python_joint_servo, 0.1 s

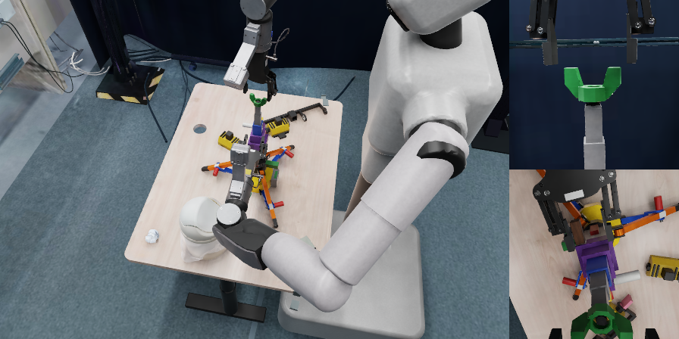R joints 133 24 -129 -105 93 62 31, 358 -78 401, 0 0 -100, 96 -27 0, 61. L joints -38 40 79 -75 -56 -32 -51, 357 -28 265, -1 -100 0, -100 1 -1, 40. Camera 214 696 1121, 11 -59 -80, -98 -19 0
right.servo_j([2.324, 0.417, -2.249, -1.825, 1.619, 1.082, 0.535])
right.gripper.move(0.061)
left.servo_j([-0.671, 0.696, 1.383, -1.304, -0.980, -0.567, -0.893])
left.gripper.move(0.040)

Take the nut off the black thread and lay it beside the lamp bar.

right.servo_j([2.330, 0.401, -2.287, -1.837, 1.673, 1.045, 0.488])
right.gripper.move(0.062)
